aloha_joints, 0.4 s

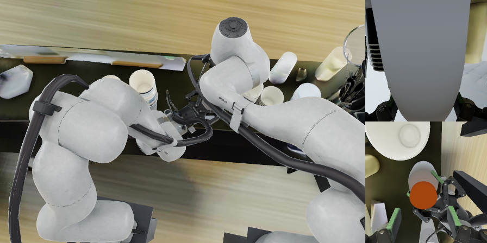R joints -16 15 52 -109 -13 117 126, 504 11 581, -1 0 -100, -99 -11 1, 75. L joints 11 24 -29 -147 -152 108 7, 513 3 468, 72 -69 -5, 69 72 0, 79. Camera 56 46 1539, 30 6 -95, 19 -98 0
[0.185, 0.420, -0.510, -2.573, -2.659, 1.882, 0.124, 0.87, -0.283, 0.258, 0.904, -1.904, -0.228, 2.048, 2.204, 0.83]

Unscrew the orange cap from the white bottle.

[0.185, 0.420, -0.510, -2.573, -2.659, 1.882, 0.124, 0.43, -0.265, 0.297, 0.879, -1.956, -0.267, 2.129, 2.227, 0.83]
